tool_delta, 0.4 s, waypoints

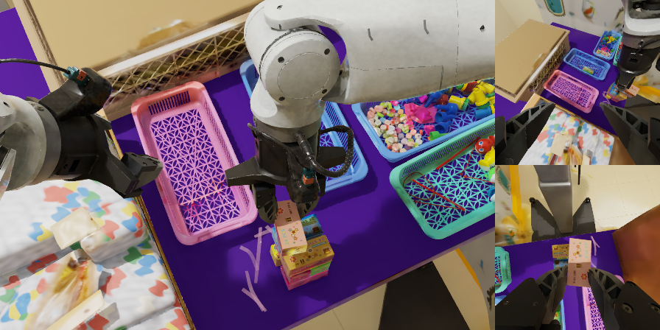R 45 706 279, 3 94 -35, -97 -5 -23, 31. L -141 578 310, 36 82 44, 77 0 -64, 75. Camera 869, -1 90 44, 100 1 0

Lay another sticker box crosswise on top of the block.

R504493526505500489498 L500500500500500500501
